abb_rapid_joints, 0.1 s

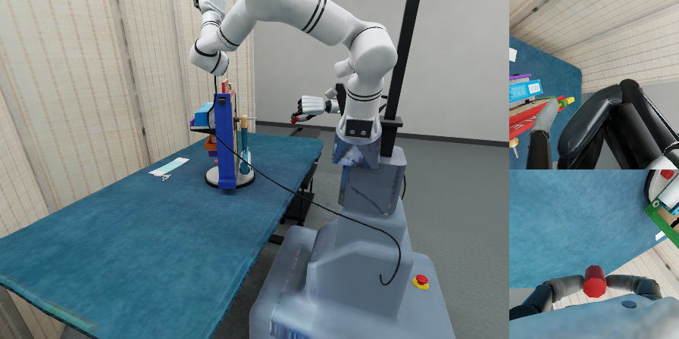R joints 18 -76 -26 -108 -107 104 -92, 268 -265 215, 70 -14 -70, 52 77 37, 23, tips -2 96 120, -15 117 149, -15 87 76, -34 79 72, -51 80 66. L joints -76 -53 -4 -77 79 85 5, 509 47 583, 55 -72 -41, -3 -51 86, 88, tips 6 71 142, 17 149 151, 21 87 84, 37 78 73, 54 80 67. Camera 1 906 486, 34 -85 -40, -93 -37 -1
T_ROB_R: MoveAbsJ [18.3,-75.5,-26.4,-108.0,-107.3,104.3,-92.0], vmax, fine, tool0;
T_ROB_R: g_MoveTo 23.4;
T_ROB_R: Set_thumb [-2.1,95.7,119.8];
T_ROB_R: Set_index [-14.6,116.6,149.5];
T_ROB_R: Set_middle [-15.4,86.8,76.4];
T_ROB_R: Set_ring [-34.2,78.7,72.5];
T_ROB_R: Set_little [-51.4,80.2,66.2];
T_ROB_L: MoveAbsJ [-76.2,-53.3,-4.4,-77.1,79.3,84.7,4.7], vmax, fine, tool0;
T_ROB_L: g_MoveTo 88.3;
T_ROB_L: Set_thumb [5.7,70.6,142.4];
T_ROB_L: Set_index [17.2,149.5,150.7];
T_ROB_L: Set_middle [21.2,86.7,83.7];
T_ROB_L: Set_ring [37.0,77.6,72.6];
T_ROB_L: Set_little [54.4,80.3,67.3];

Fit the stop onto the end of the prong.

T_ROB_R: MoveAbsJ [20.1,-78.3,-24.8,-106.9,-109.7,102.8,-96.7], vmax, fine, tool0;
T_ROB_R: g_MoveTo 0.0;
T_ROB_R: Set_thumb [-2.1,95.7,119.9];
T_ROB_R: Set_index [-14.6,116.0,149.3];
T_ROB_L: g_MoveTo 88.6;
T_ROB_L: Set_thumb [5.7,70.9,142.3];
T_ROB_L: Set_index [17.4,148.6,150.8];
T_ROB_L: Set_ring [37.0,77.7,72.5];
